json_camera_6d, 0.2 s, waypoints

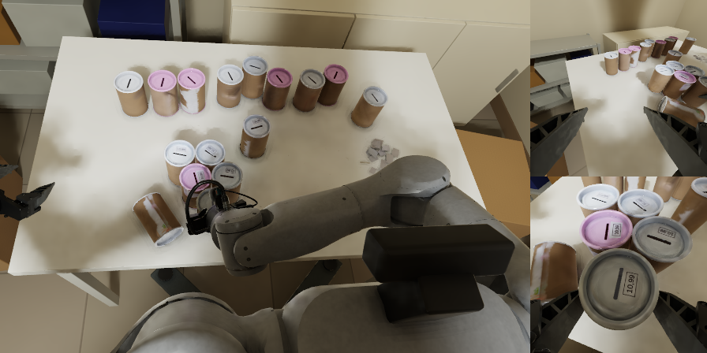R -118 79 832, -32 -11 94, 93 -24 28, 69. L -449 6 699, 25 -37 90, 91 41 -8, 83. Camera 856, 14 -46 -88
{"right": {"position": [-0.118, 0.079, 0.832], "rotation": [-0.198, -0.963, -0.182, 0.928, -0.244, 0.283], "gripper": 0.069}, "left": {"position": [-0.449, 0.006, 0.699], "rotation": [0.332, -0.835, -0.438, 0.911, 0.405, -0.082], "gripper": 0.083}}

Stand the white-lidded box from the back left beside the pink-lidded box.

{"right": {"position": [-0.117, 0.074, 0.840], "rotation": [-0.199, -0.962, -0.187, 0.928, -0.246, 0.281], "gripper": 0.058}, "left": {"position": [-0.449, 0.006, 0.699], "rotation": [0.332, -0.835, -0.438, 0.911, 0.405, -0.082], "gripper": 0.083}}
